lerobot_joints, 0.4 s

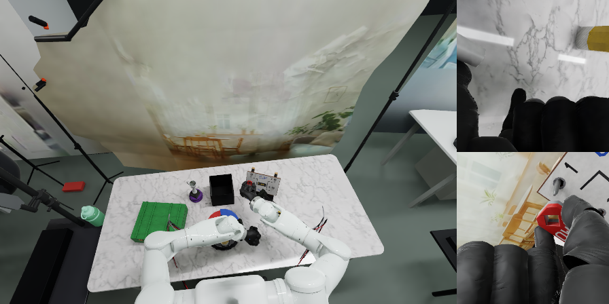R joints -56 -44 31 -99 -142 -15 7, 574 -159 204, 81 -36 -45, -42 -91 -2, 27, tips 4 -117 200, 3 -158 198, -9 -122 125, 3 -126 100, 12 -120 79. L joints 34 -73 3 -91 117 -39 14, 328 -135 69, 42 -1 -91, -31 -94 -13, 61, tips -39 103 222, -31 174 205, -22 124 120, -8 125 110, 5 126 101. Camera -46 -7 1296, 62 -4 -78, -10 -99 -3
{"right_j1.pos": -56.0, "right_j2.pos": -43.9, "right_j3.pos": 30.7, "right_j4.pos": -99.0, "right_j5.pos": -142.2, "right_j6.pos": -14.6, "right_j7.pos": 6.9, "right_grip.pos": 28, "right_thumb_x.pos": 3.7, "right_thumb_y.pos": -117.3, "right_thumb_z.pos": 200.0, "right_index_x.pos": 2.5, "right_index_y.pos": -157.6, "right_index_z.pos": 198.4, "right_middle_x.pos": -9.4, "right_middle_y.pos": -121.7, "right_middle_z.pos": 125.3, "right_ring_x.pos": 2.8, "right_ring_y.pos": -126.1, "right_ring_z.pos": 100.2, "right_little_x.pos": 11.7, "right_little_y.pos": -120.5, "right_little_z.pos": 79.1, "left_j1.pos": 34.2, "left_j2.pos": -73.3, "left_j3.pos": 2.6, "left_j4.pos": -90.8, "left_j5.pos": 117.4, "left_j6.pos": -38.7, "left_j7.pos": 13.9, "left_grip.pos": 65, "left_thumb_x.pos": -39.5, "left_thumb_y.pos": 102.7, "left_thumb_z.pos": 221.6, "left_index_x.pos": -31.3, "left_index_y.pos": 174.1, "left_index_z.pos": 205.1, "left_middle_x.pos": -22.1, "left_middle_y.pos": 124.4, "left_middle_z.pos": 120.2, "left_ring_x.pos": -8.0, "left_ring_y.pos": 125.4, "left_ring_z.pos": 110.4, "left_little_x.pos": 4.6, "left_little_y.pos": 126.0, "left_little_z.pos": 101.5}

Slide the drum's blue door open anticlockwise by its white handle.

{"right_j1.pos": -53.7, "right_j2.pos": -44.7, "right_j3.pos": 29.9, "right_j4.pos": -95.9, "right_j5.pos": -143.8, "right_j6.pos": -14.0, "right_j7.pos": 4.1, "right_grip.pos": 10, "right_thumb_x.pos": 3.0, "right_thumb_y.pos": -116.7, "right_thumb_z.pos": 200.3, "right_index_x.pos": 2.5, "right_index_y.pos": -157.6, "right_index_z.pos": 198.4, "right_middle_x.pos": -9.4, "right_middle_y.pos": -121.7, "right_middle_z.pos": 125.3, "right_ring_x.pos": 2.8, "right_ring_y.pos": -126.1, "right_ring_z.pos": 100.2, "right_little_x.pos": 11.7, "right_little_y.pos": -120.5, "right_little_z.pos": 79.1, "left_j1.pos": 34.2, "left_j2.pos": -73.3, "left_j3.pos": 2.6, "left_j4.pos": -90.8, "left_j5.pos": 117.4, "left_j6.pos": -38.7, "left_j7.pos": 13.9, "left_grip.pos": 68, "left_thumb_x.pos": -38.9, "left_thumb_y.pos": 103.2, "left_thumb_z.pos": 221.6, "left_index_x.pos": -31.0, "left_index_y.pos": 173.8, "left_index_z.pos": 205.1, "left_middle_x.pos": -22.1, "left_middle_y.pos": 124.4, "left_middle_z.pos": 120.2, "left_ring_x.pos": -8.0, "left_ring_y.pos": 125.4, "left_ring_z.pos": 110.4, "left_little_x.pos": 4.6, "left_little_y.pos": 126.0, "left_little_z.pos": 101.5}
